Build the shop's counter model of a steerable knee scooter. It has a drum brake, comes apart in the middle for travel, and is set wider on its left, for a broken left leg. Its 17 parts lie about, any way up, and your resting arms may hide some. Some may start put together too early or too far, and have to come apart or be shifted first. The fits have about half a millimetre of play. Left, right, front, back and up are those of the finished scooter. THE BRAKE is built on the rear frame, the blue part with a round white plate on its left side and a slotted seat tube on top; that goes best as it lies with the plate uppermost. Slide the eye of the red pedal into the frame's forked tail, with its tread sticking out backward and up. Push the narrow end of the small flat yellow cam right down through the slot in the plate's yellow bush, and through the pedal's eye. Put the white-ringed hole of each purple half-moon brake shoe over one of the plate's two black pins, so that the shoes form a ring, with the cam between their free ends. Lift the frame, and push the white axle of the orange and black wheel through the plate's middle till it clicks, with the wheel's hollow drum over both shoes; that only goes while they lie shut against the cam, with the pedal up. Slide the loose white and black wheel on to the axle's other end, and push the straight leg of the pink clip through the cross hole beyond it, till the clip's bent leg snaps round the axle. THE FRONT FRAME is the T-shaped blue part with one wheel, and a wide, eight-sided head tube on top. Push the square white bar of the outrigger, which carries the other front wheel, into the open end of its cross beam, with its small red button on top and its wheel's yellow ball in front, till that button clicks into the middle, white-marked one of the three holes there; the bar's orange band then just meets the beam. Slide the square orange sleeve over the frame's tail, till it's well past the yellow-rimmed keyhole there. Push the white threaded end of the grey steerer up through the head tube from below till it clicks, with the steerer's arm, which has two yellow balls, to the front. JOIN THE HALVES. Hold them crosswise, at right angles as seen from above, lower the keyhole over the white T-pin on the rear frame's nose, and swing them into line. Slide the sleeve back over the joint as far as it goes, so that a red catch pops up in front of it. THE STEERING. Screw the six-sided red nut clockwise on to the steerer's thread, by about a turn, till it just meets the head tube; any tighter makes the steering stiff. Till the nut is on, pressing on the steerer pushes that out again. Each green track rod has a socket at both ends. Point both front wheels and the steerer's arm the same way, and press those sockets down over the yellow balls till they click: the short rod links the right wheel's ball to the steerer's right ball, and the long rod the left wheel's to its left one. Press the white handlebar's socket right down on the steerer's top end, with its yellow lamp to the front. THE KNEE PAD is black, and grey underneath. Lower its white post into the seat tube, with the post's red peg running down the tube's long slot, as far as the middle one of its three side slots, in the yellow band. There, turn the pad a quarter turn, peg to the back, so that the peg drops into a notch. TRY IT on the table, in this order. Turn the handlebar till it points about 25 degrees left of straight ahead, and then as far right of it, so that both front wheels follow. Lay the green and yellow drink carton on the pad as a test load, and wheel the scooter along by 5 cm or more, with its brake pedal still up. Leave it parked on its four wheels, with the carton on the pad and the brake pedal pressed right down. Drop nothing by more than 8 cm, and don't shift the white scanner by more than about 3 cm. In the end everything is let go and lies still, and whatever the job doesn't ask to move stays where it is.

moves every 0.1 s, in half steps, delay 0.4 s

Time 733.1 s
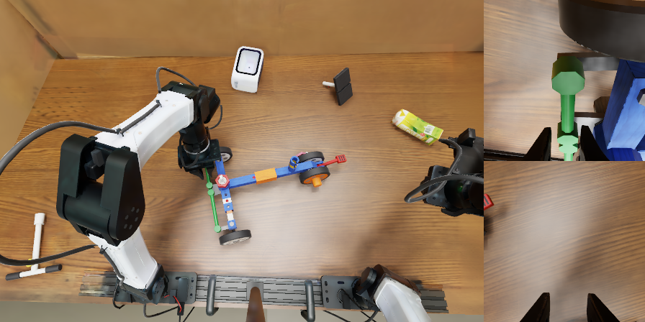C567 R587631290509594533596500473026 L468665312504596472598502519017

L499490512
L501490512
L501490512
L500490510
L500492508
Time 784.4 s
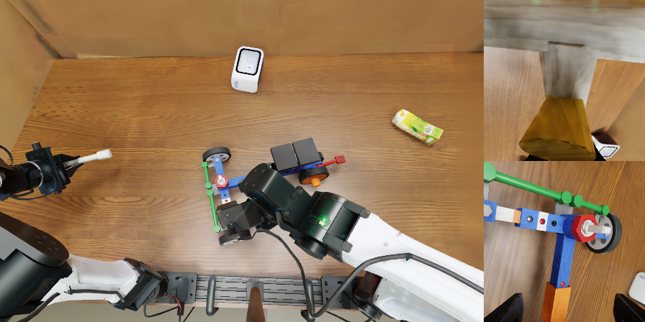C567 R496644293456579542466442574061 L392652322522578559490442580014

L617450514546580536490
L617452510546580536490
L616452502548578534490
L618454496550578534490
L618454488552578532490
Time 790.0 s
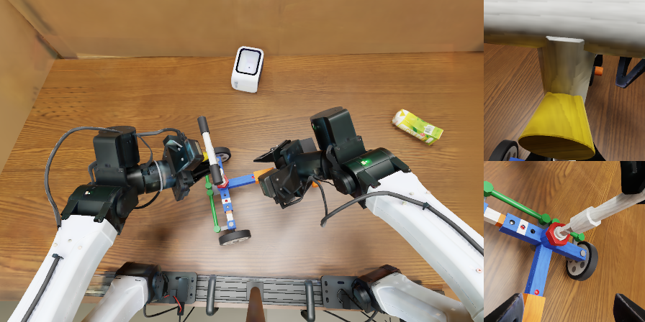C567 R503638304420559513466439572061 L481631307584542534538499407014

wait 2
L498502502
L496506502
L496508502
L496510502
L496512502
L496512500
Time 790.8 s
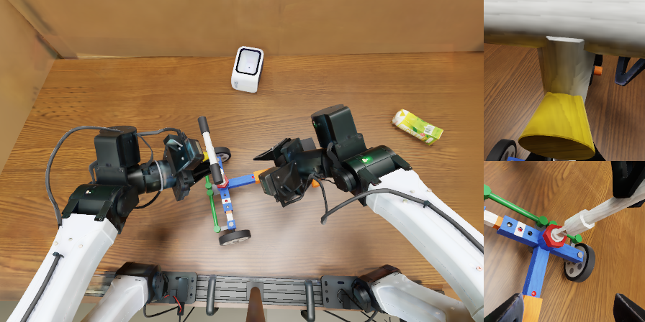C567 R503637304420559513467439572061 L481632307584542533538498407014

L498512500
L498512500
L496512500
L496512500
L496508500
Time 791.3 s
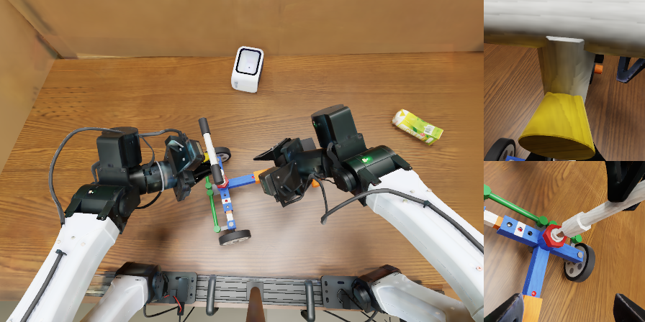C567 R503637304420559513467439572061 L481633307584542533538498407014

L496506500
L496504500
L496504500
L498504500
hold
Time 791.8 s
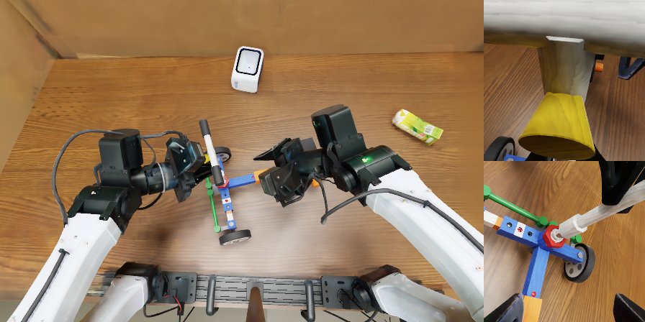C567 R503637304420559513467439572061 L481635307584542533538498407014

hold
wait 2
L500506500
L500510500
L500514500
L500516500
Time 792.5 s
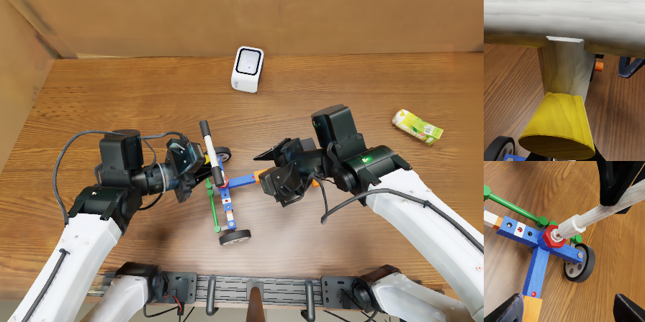C567 R503637304420559513467439572061 L481635307584542533538498407014

L500516500
L498520500
L498522500
L498516500
L498512500
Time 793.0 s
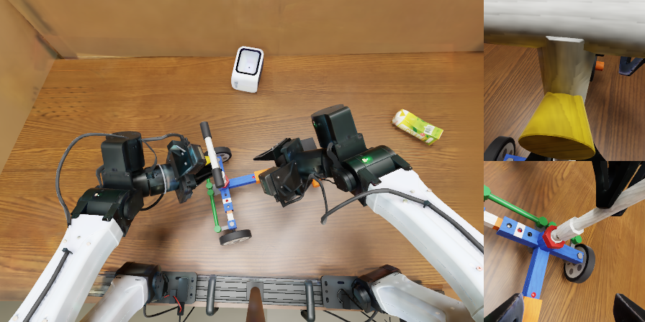C567 R503637304420559513467439572061 L481637307585541534537499407014

L498506502
L498506502
L498506500
L498506500
L498506500
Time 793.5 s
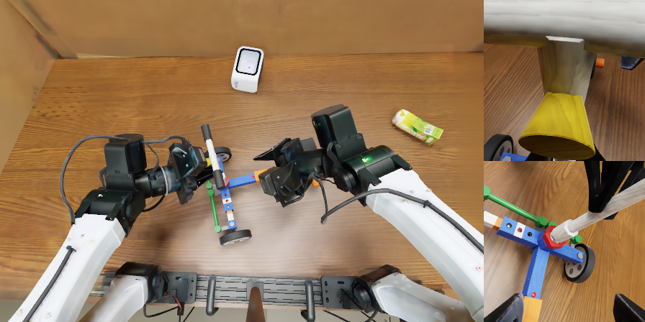C567 R503637304420559513467439572061 L481639307585541533537499407014

L498506500
L498506500
L498512500496500502490
L496518500494498504490
L494522502492496506490
L492528502488494507490
L490530502488492509490
L490532500488492509490
L490532500488492509490
L490532500488492509490
L490532500488492509490
L490532500488492509490
L492522500492494506490
L496512500494496504490
L498502500498498502490
L500494500500500500490
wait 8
L498500504496492502490
L498500504496486502490
L498500504496476502490
L496498502498470502490
L496498504496464502490
L494498506494460500490
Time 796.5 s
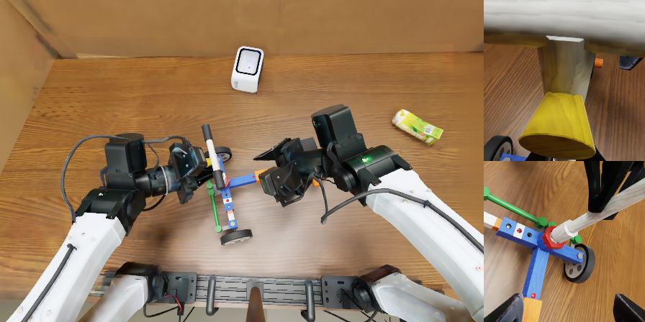C567 R503637304420559513467439572061 L481639307585541533537498407014

L494498506494456500490
L492500508494454498490
L490500508494456498490
L488500511494456498490
L488500511494460498490
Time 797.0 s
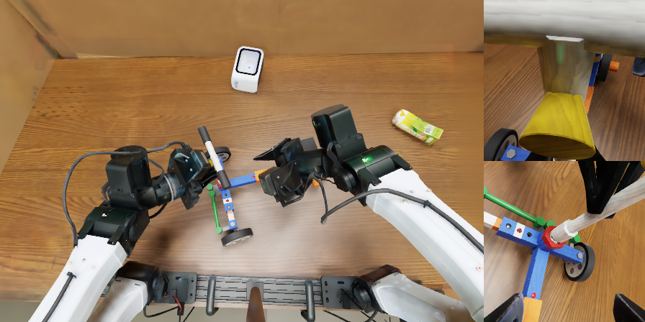C567 R503637304420559513467439572061 L482638306577542549553501415014

L486500511496464496490
L486500509496474496490
L488500507496482496490
L492498506498488498490
L492500504498490500490
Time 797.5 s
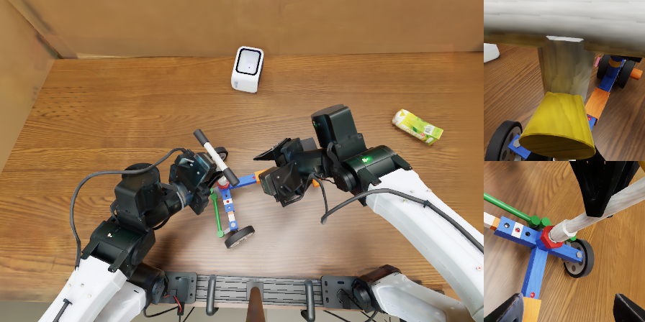C567 R503637304420559513467439572061 L482638306565542563569501427014

L492498504500490500490
L494498504500492500490
L494500502
L494500502
L496500502
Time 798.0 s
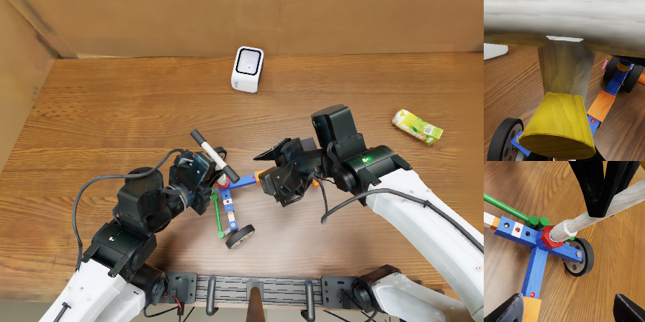C567 R503637304420559513467439572061 L481638307563542565573499431014

hold
hold
hold
hold
L500500500500498500490
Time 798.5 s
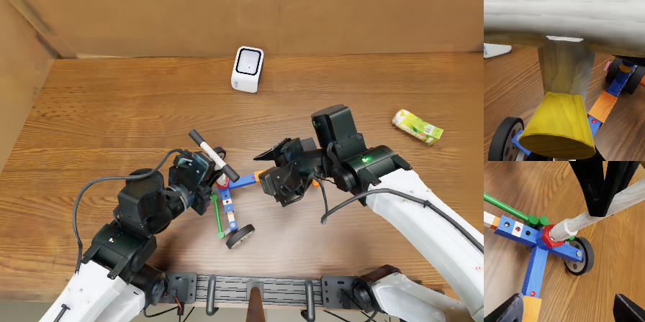C567 R503637304420559513467439572061 L481638307561542567574499433014

L500500500500494500490
L498500502500490500490
L496502502500488500490
L496502502500490500490
L496502504500492500490
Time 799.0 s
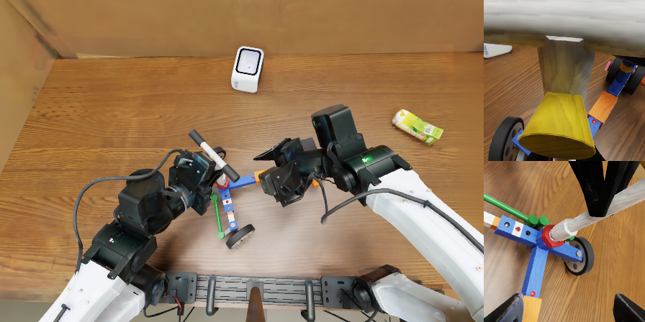C567 R503637304420559513467439572061 L481638307561543567575499433014

L496500504
L498498502
hold
hold
L500500500500506500490
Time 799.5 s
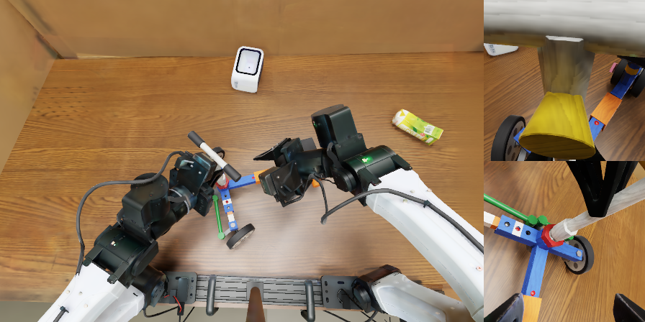C567 R503637304420559513467439572061 L481638307557543570578500437014

L500500500500514500490
L500498500500524498490
L506496496502532498490
L516496491502544500490
L519494489502550500490
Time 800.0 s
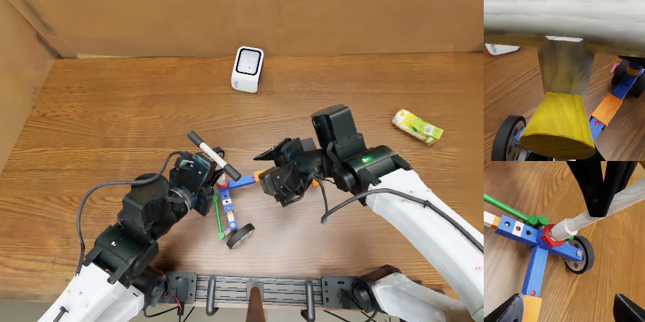C567 R503637304420559513467439572061 L480638307557542570578499437014

L519494487502556500490
L519494483502558500490
L519494481504562500490
L519494481506564498490
L519492481506564496490
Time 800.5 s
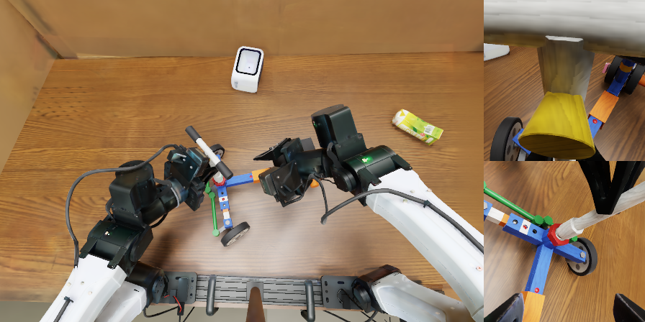C567 R503637304420559513467439572061 L479638309568542560567498426014

L517492481508564496490
L515490481510562494490
L515490483510560492490
L515492483510558490490
L513496485510554490490
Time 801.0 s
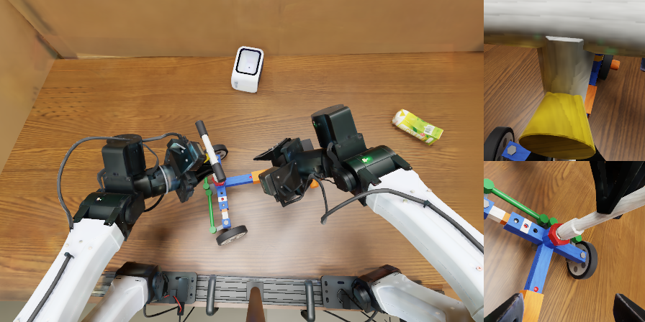C567 R503637304420559513467439572061 L479639309582545535541497409014

L511496487510548490490
L512496489510542490490
L510496494510534490490
L508498498508528490490
L506498500508520490490
